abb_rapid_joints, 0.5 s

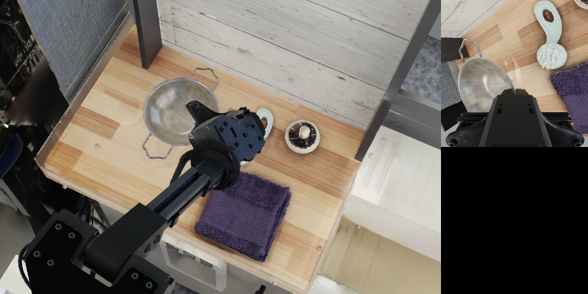R joints -6 4 33 38 48 -6, 301 42 84, 22 45 -87, -36 -79 -50, 6. Camera -1 -132 844, 36 18 -92, 44 -90 0
MoveAbsJ [-5.7,3.7,33.1,38.3,48.0,-5.7], vmax, fine, tool0;
g_MoveTo 5.8;

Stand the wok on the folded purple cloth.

MoveAbsJ [-23.0,2.1,36.0,36.2,55.3,-20.1], vmax, fine, tool0;
g_MoveTo 0.0;
